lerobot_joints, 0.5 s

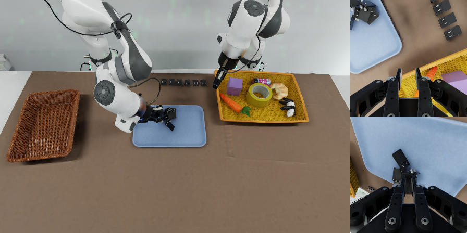R joints -2 18 26 -109 23 115 1, 480 -94 86, -34 39 -85, 11 -89 -45, 15. L joints -10 -28 -27 -146 -26 124 101, 348 162 153, 2 -17 -98, -89 45 -10, 28. Camera 1033 -45 868, -58 3 -81, 2 100 2
{"right_j1.pos": -2.1, "right_j2.pos": 17.9, "right_j3.pos": 26.0, "right_j4.pos": -109.1, "right_j5.pos": 23.0, "right_j6.pos": 114.7, "right_j7.pos": 1.4, "right_grip.pos": 17, "left_j1.pos": -10.2, "left_j2.pos": -28.4, "left_j3.pos": -27.5, "left_j4.pos": -145.5, "left_j5.pos": -25.7, "left_j6.pos": 124.5, "left_j7.pos": 101.4, "left_grip.pos": 32}

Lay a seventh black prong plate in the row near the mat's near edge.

{"right_j1.pos": -3.7, "right_j2.pos": 7.2, "right_j3.pos": 23.3, "right_j4.pos": -121.2, "right_j5.pos": 28.9, "right_j6.pos": 114.8, "right_j7.pos": 19.4, "right_grip.pos": 0, "left_j1.pos": -10.2, "left_j2.pos": -28.4, "left_j3.pos": -27.5, "left_j4.pos": -145.5, "left_j5.pos": -25.7, "left_j6.pos": 124.5, "left_j7.pos": 101.4, "left_grip.pos": 31}
